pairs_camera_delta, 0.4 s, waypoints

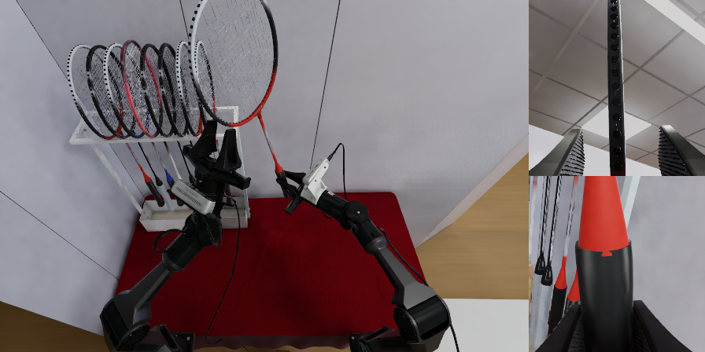R 55 5 823, -79 -44 43, 58 -77 27, 23. L -80 -81 507, 23 -87 -43, 79 43 -44, 40. Camera 1124, -2 -62 -78

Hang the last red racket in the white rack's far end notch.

R: position x=+0 y=+0 z=+0 rotation rx=+0.2 ry=+0.0 rz=-0.3 grip=-23 | L: position x=+6 y=-16 z=+0 rotation rx=-0.9 ry=-0.6 rz=+0.9 grip=-40
